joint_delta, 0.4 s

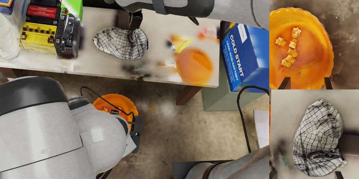R joints 29 5 -3 -126 1 131 -65, 488 -112 533, 1 2 -100, 100 -2 1, 71. L joints -86 46 15 -138 -4 188 29, 217 -63 208, 21 -4 -98, -96 19 -22, 45. Camera -3 1 1234, 34 -15 -93, -5 -99 14

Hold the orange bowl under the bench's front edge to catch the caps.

R495506505514490485506499 L512492496496511500497499
